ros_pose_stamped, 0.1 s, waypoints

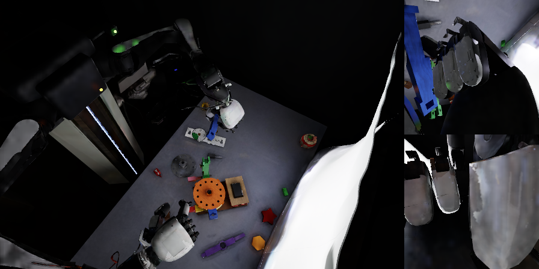R 408 -90 279, -51 72 -47, -68 -67 -29, 29, tips 10 97 78, 9 43 83, 20 74 15, 38 74 5, 55 71 -2. L 323 272 191, -43 -29 -86, 87 12 -47, 16, tips 23 -91 74, 22 -48 74, 18 -72 14, 37 -71 3, 52 -70 -7. Camera 555 -161 951, -28 41 -87, 83 56 0
right_pose: {position: {x: 0.4083, y: -0.0898, z: 0.2791}, orientation: {x: -0.816, y: 0.261, z: 0.414, w: 0.308}}
right_gripper: {position: 0.0287}
right_thumb: {thumb_x: 0.0095, thumb_y: 0.0970, thumb_z: 0.0776}
right_index: {index_x: 0.0091, index_y: 0.0431, index_z: 0.0828}
right_middle: {middle_x: 0.0196, middle_y: 0.0745, middle_z: 0.0145}
right_ring: {ring_x: 0.0378, ring_y: 0.0735, ring_z: 0.0053}
right_little: {little_x: 0.0553, little_y: 0.0706, little_z: -0.0023}
left_pose: {position: {x: 0.3227, y: 0.2719, z: 0.1906}, orientation: {x: -0.612, y: -0.744, z: 0.258, w: 0.074}}
left_gripper: {position: 0.0157}
left_thumb: {thumb_x: 0.0235, thumb_y: -0.0915, thumb_z: 0.0737}
left_index: {index_x: 0.0223, index_y: -0.0479, index_z: 0.0744}
left_middle: {middle_x: 0.0184, middle_y: -0.0725, middle_z: 0.0139}
left_ring: {ring_x: 0.0366, ring_y: -0.0715, ring_z: 0.0025}
left_little: {little_x: 0.0516, little_y: -0.0702, little_z: -0.0065}

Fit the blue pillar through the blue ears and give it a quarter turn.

right_pose: {position: {x: 0.3971, y: -0.0732, z: 0.2841}, orientation: {x: -0.788, y: 0.243, z: 0.455, w: 0.337}}
right_gripper: {position: 0.0350}
right_thumb: {thumb_x: 0.0096, thumb_y: 0.0963, thumb_z: 0.0775}
right_index: {index_x: 0.0092, index_y: 0.0438, index_z: 0.0826}
left_pose: {position: {x: 0.3230, y: 0.2358, z: 0.2106}, orientation: {x: -0.637, y: -0.709, z: 0.295, w: 0.061}}
left_gripper: {position: 0.0000}
